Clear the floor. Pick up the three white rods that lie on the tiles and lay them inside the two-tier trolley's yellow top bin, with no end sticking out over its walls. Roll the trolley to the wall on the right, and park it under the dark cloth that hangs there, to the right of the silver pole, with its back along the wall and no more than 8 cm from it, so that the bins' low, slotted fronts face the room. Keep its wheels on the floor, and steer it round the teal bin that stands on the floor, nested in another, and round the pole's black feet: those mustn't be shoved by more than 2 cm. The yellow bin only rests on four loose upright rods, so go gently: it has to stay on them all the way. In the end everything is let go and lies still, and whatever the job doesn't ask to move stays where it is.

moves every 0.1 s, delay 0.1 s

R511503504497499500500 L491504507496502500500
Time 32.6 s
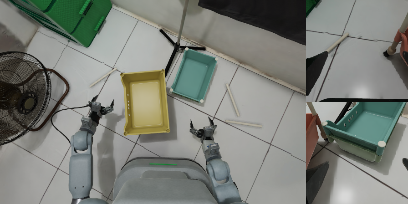C584 R553749252488557581599500514102e580674108 L418748286521556580596503473101e409691137

R522505508495499500500 L483507514492504500500
R531506512494499499500 L477507519489502497500
R531510511493498499500 L479510517487500492500
R532511512493498500500 L479514517486499491500
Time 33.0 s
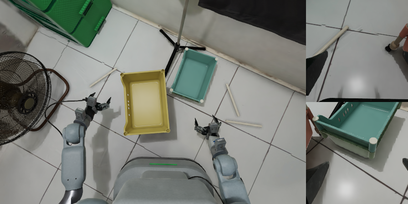C584 R561752255486564576599502516102e585677112 L413751291526565571595494470101e401691148

R531513512492498501500 L479518516485499493500e470491545
R531515512491498500500e532504527 L482522517486501501500e470486545
R530516512491498500500e536501529 L482526517488503509500
R529517511491498500500 L488525515492505512500
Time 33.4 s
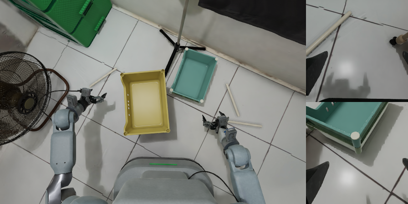C584 R573758260483573567598506519102e596679122 L405759297529577557595485472101e390687165

R529518511491498500500 L489523513494507515500
R529519512491498499500 L492522511496508516490
R529520512491498498500e534494536 L492520511497508516490
R526520511491499498500e535489537 L493520510498509515483
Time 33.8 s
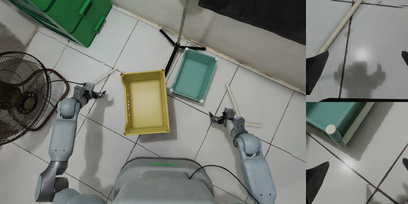C584 R584765264481581556597508522102e606680134 L401768303516586548593503463097e384682178

R529521510491498496500 L490517511498510515488
R527521510492498496500 L488517512499510515484e495491525
R528520510492499496500 L488516512499511514489e496491524
R529518509492499496491e528480539 L484517511498513513484
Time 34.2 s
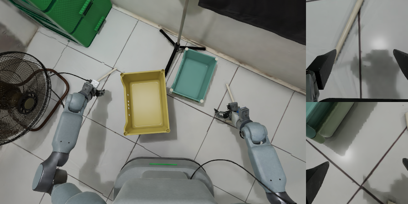C584 R594773269483587545597507523102e618677149 L397775307504589545584522450078e383680188

R532517509493499495491e523482537 L483517513499513512489
R532516509494499495489 L479519513499513511484
R531515508495498496494 L481522513498514509489
R533514507495498497492 L480524514498513508490
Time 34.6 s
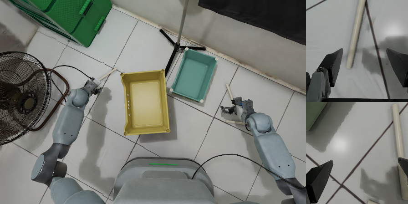C584 R606779273487592537597503525091e626671163 L390782313498590544566534433060e384678197

R534513507495499497494e509490527 L481525515498511506495
R534514508496500496491e508490527 L485527513498507504500
R533514508497499496494 L488527512498504504500
R519510504 L493517506498502502500
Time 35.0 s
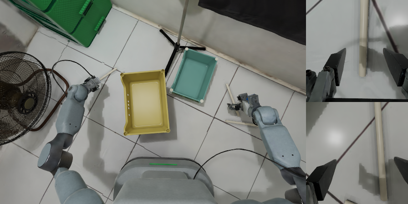C584 R618784276491595531596501527082e628669173 L385793319498591542553537424054e389679207

R514511504498500499500 L495506501
R511515505e499500518 L495501501
R513514505498500499500e499499519 L499502501
R513509502
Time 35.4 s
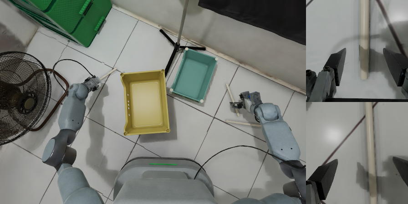C584 R624789279491595529596500528080e627669179 L383796320497591541552536423054e393680211

R507508503
R502510502
R501510502
R502508502499499500500e500498511
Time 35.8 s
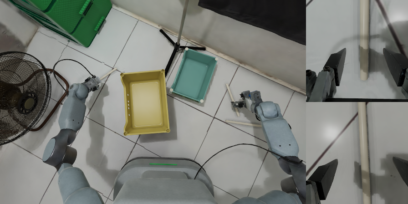C584 R626793280493596528596499528080e626670183 L384796320497591541552536423054e393680212

R502507502e501496512
R504507502
R504507501
R501505501
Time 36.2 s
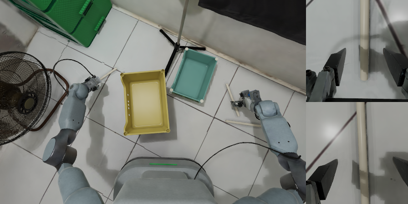C584 R627796281492596527596500529080e626670186 L384796320497591541552537423054e393680212

R500502500
hold
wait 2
R499503501 L500502501
R498506501 L501504502
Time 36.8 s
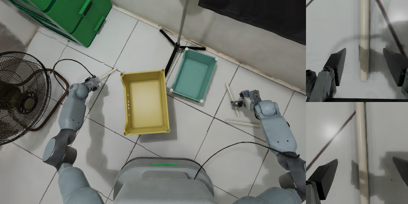C584 R627796281492596527596500529080e625671187 L384796320497591541552537423054e393681212

R498508501 L501506502
R499508501499500500500 L500506502
R500507501 L499506502
R500505501e500498508 L499504501
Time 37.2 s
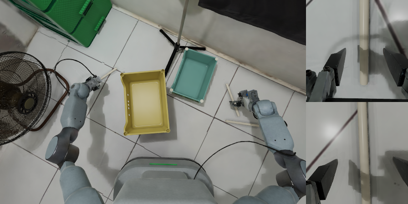C584 R626799281492596526596500529080e624673189 L384798321497591541551537422054e395681214

R500506501e500497509 L499504501501500501487
R502506502 L499505502501500501487
R502507502 L501507501499500500491
R500508502 L499506501
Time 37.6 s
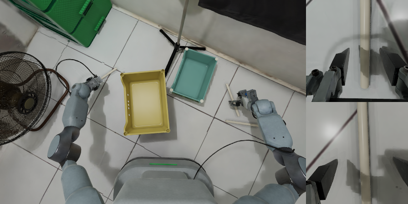C584 R626802282492596526596500529080e623673191 L384800322497591542551538423043e397682215

R500508501 L498504502
R501505501 L498504500
R501505501 L499505501500499500486
R501506502 L499505502500500500486
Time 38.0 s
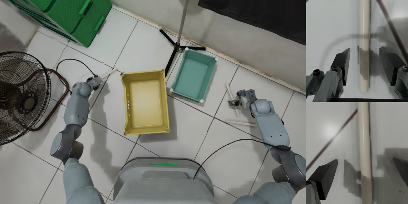C584 R626804283492596526596500529080e621674193 L384802323497591541551537423040e400683218

R499508501e497500509 L499506502500500500490
R500506501e498499509 L497505501
R502504501 L498504501
R501503501 L498504501
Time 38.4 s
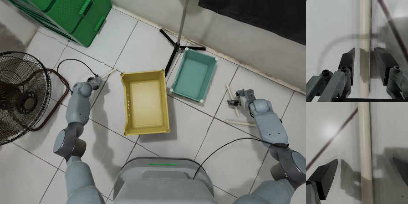C584 R626807283492596526596500529080e620675196 L384804324497591542551537423028e402683220

R499503501 L499503501
L498503500
L498502500
L499502501
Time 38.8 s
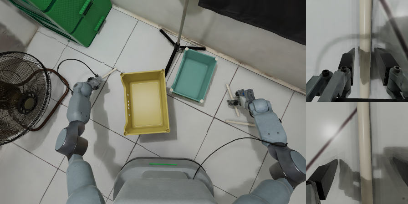C584 R626808284492596526596500529080e620675196 L384805324497591542551537423028e404683222

L500502501
hold
Re502495504 L499502500
Re503495504 L499502500
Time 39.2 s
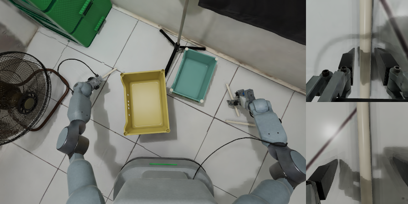C584 R625808284492596526596500529080e620675196 L384806325497591542551537423028e406683223

R503499499 L499502500
R502499500
L499502500
L500502500
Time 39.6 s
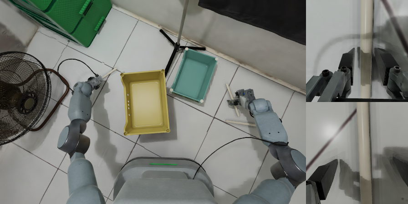C584 R626808284492596526596500529080e620674197 L384806325497591542551537423028e407683224

L500503499
L500504499
R500500501500500500466 L500504498499500500491
R500500500500500500466 L500505497499500500491
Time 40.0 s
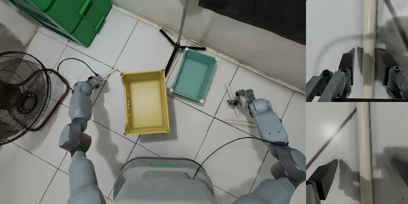C584 R626808284492596526596500529075e620674197 L384806326497591542551538423027e408683226

R500500500500500500460 L499505496499500500475
R500500500500500500460e502496503 L499504496499499500480
R500500499500500500460e502496503 L499502496499499500486
R501500499500499499473 L499502496500500500486
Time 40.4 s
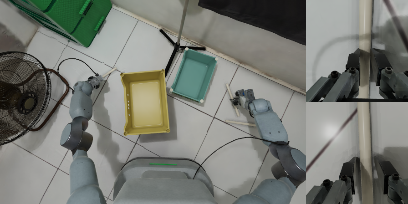C584 R626808284492596526596500528021e621673198 L384807326497591542551538423015e410682227

R499500500500500500486 L499502497500500500486
R499500500500500500486 L499502497
R500500500500500500486 L500500500
hold
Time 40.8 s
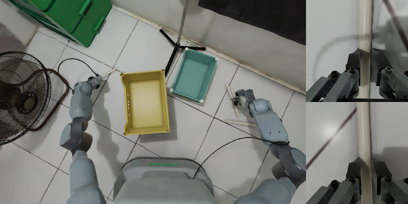C584 R626808284493596526596500529015e621673198 L384807326497591542551538423015e409683227

hold
hold
hold
R497487500 L501487496
R494474500501501501490 L502473492500500498490
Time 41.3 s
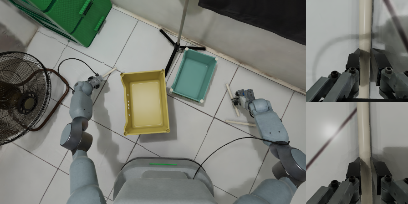C584 R626807284493596526596499529015e622672197 L384807326496591541552537423015e407682225

R482462500502501502490 L512458491503499494490
R469458499503501503490 L524450492504497492490
R456458499503500504490 L532450488504497490490
R453460498503500504490 L533450485505496488490
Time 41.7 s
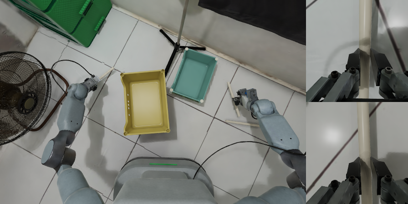C584 R620791283492595529597500525015e629664190 L386791319500591542559534427015e390680208

R452462498503501504490 L531453480504494488490
R453463497503501503490e510480492 L530454479504494489490
R452463498502501504490e509480496 L532454479505494489490
R452463498502500504490 L530455477504493489490
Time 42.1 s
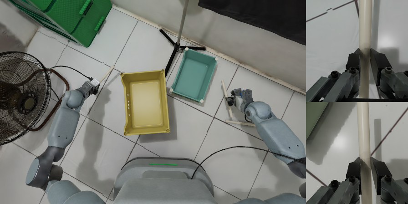C584 R603776282489594533598504521015e634656184 L397773311511587547572526436015e380675191

R453463498502500503490 L530455475503493489490
R454464497502500503490 L529454476503492490490
R454463497502500504490 L527454475503492491490
R455462497501501504490e503489504 L528454475502492491490
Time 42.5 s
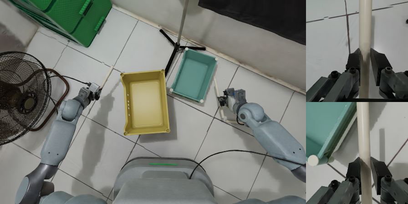C584 R585761282486592536598508519015e635652183 L408756300517584552584515447015e374669176

R456461498501501504490e503489508 L526453476501492492490
R457460499501500503490 L526452477501492492490e477453486
R459459498500499503490 L524453476500493495490
R458457499499499504490 L528455474499493495490
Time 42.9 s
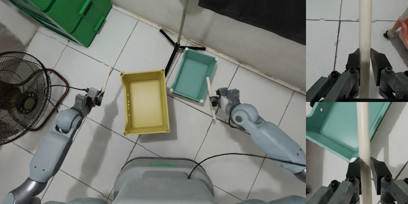C584 R569746280482591536598512517015e636649185 L417738290520581555592504461015e369658167

R459456501499500503490 L530455475499493495490
R459457501500499503490e497497521 L530455476498493495490
R459457500499498503490e497494525 L531458477497493496490e492469504
R462458500498499502490 L531460479497494497490e494477508
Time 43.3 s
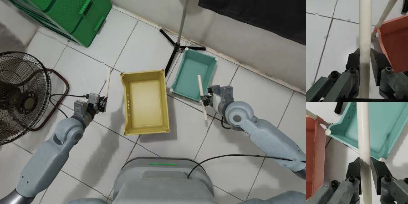C584 R553729279478592534597517515015e635650191 L428721280519582554596495474015e365645164

R465463501499499503490 L524473486498497498490
R473472501 L514484494499499499490
R481480501500500501490e496493519 L508491497
R483484500e497489518 L507492499e496480509
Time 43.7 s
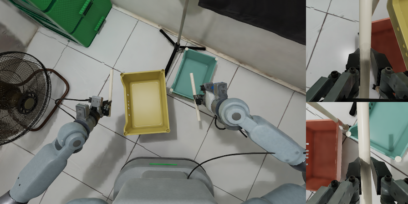C584 R541716279476592531597521515015e632650200 L435712274518584551597491479015e363639167

R490489501 L505494499500500499490e496478509
R491492500499499501490 L503498498
R491493500
R492493501
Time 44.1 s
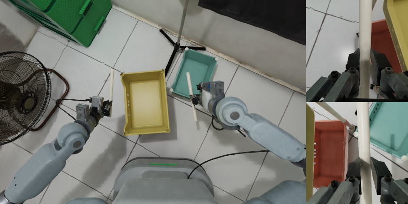C584 R536712278475592530596522515015e631647205 L436711274519584551597490480015e362633169

R493494501e499488510 L501498501
R493494500e500485510 L501498501
R495495500 Le499491504
R494495499499500500490 Le499490504
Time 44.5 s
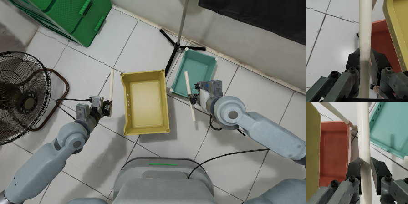C584 R534709279475592530596522515015e631644208 L437710274519584552597490480015e362633169

R493496499
R496497501
Re501493502
Re501493501
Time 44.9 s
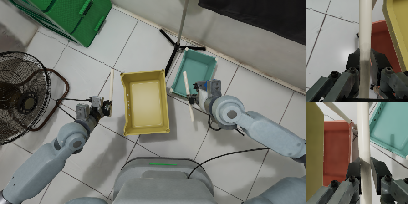C584 R532708278474592529596522515015e630644210 L437710274519584551597491480015e362631170

hold
hold
hold
hold
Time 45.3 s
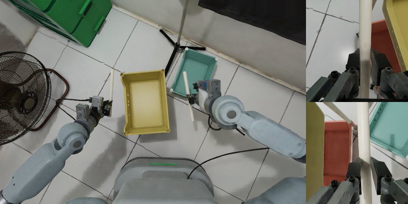C584 R532708278474592529596522515015e630642211 L437710274519584551597491480015e362631170

hold
R489494499
R478488498
R469483498500500499490
R468483497e481490536
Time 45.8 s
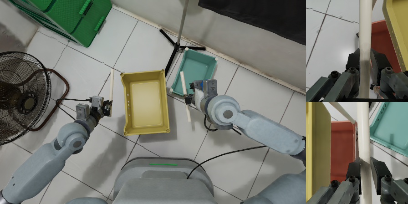C584 R527705278475593529597522513015e627643216 L437710274519584551597491480015e362631170

R466483497e480485535
R469484498500499498490
R467486498
R467488499500500499490
